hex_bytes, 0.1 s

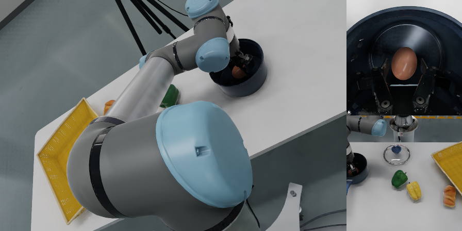R -169 728 540, 0 100 0, 76 0 -65, 61. Camera 760, -44 77 46, 87 50 0

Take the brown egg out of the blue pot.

7F8800806800800800501
